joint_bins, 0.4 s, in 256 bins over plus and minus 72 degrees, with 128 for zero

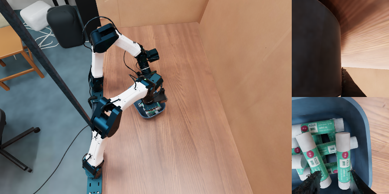R joints 47 121 100 -62 4 30, 311 58 86, 13 3 -99, 28 -96 1, 32. L joints 14 105 55 -31 48 -111, 341 208 58, 28 -70 -66, 87 47 -13, 4. Camera 242 -423 1034, 5 50 -87, 99 -10 -1

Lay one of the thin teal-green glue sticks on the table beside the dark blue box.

128 130 124 135 128 125 91 128 128 128 128 128 128 0
